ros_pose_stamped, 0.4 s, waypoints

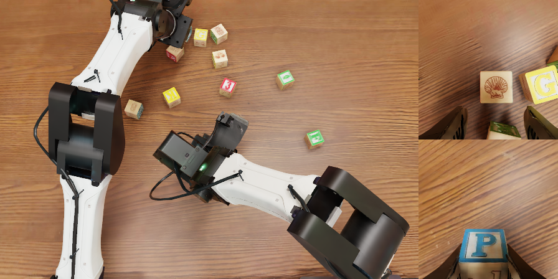R 301 4 31, 57 -12 -82, -45 -88 -18, 29. L 572 85 61, 45 -22 -87, -43 -90 1, 40. Camera 33 25 893, 31 -1 -95, -2 -100 0
right_pose: {position: {x: 0.3009, y: 0.0040, z: 0.0308}, orientation: {x: -0.920, y: 0.247, z: -0.303, w: 0.014}}
right_gripper: {position: 0.0288}
left_pose: {position: {x: 0.5719, y: 0.0854, z: 0.0614}, orientation: {x: 0.942, y: -0.215, z: 0.252, w: 0.061}}
left_gripper: {position: 0.0397}

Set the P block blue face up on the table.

right_pose: {position: {x: 0.2851, y: 0.0221, z: 0.0545}, orientation: {x: -0.888, y: 0.116, z: -0.444, w: 0.006}}
right_gripper: {position: 0.0173}
left_pose: {position: {x: 0.5721, y: 0.0854, z: 0.0615}, orientation: {x: 0.941, y: -0.216, z: 0.251, w: 0.060}}
left_gripper: {position: 0.0396}
